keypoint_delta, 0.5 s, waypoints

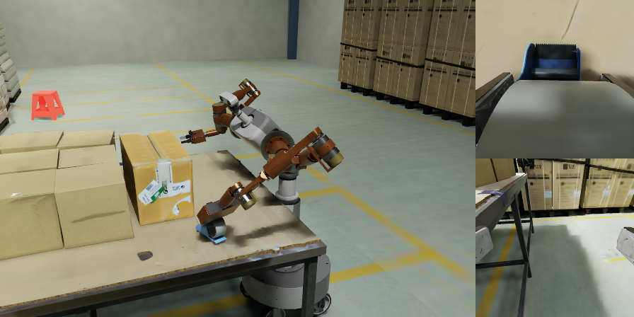R -374 855 2706, -96 18 -20, -21 0 98, 84. L -117 834 1530, -40 77 51, 78 -1 62, 57. Base. Camera 901, 0 34 94, 100 0 0

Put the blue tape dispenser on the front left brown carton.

R500500500500500500500500500 L498463497466499474530499524 B500500500
